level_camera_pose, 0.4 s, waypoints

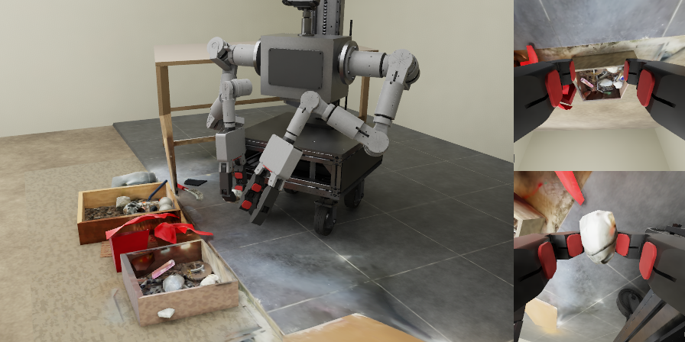R -91 780 1812, 6 99 -10, 40 7 91, 34. L -24 719 1534, -46 87 -19, 33 -4 -94, 106. Base. Camera 949, 0 34 94, 100 0 0
R477695703506599490540507591034 L494680634454587481533496406106 B500500500

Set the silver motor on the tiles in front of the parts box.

R477695703506599490540507591025 B495501510
